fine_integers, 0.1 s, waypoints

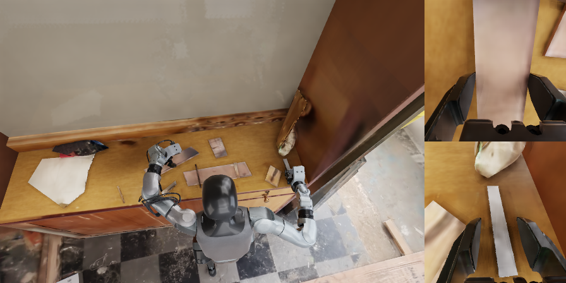R 241 -372 840, 85 -4 -53, -5 -100 0, 41. L 342 225 859, 12 -28 -95, -92 -38 0, 60. Camera -130 32 1907, 48 -2 -88, -8 -100 -2
24092,-37245,83984,27289,-646,15177,4121,34250,22460,85899,24502,-16362,3796,5959

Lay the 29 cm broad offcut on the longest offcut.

24453,-37292,83130,27303,-722,15052,4188,34253,16692,86927,24063,-16718,4108,1911
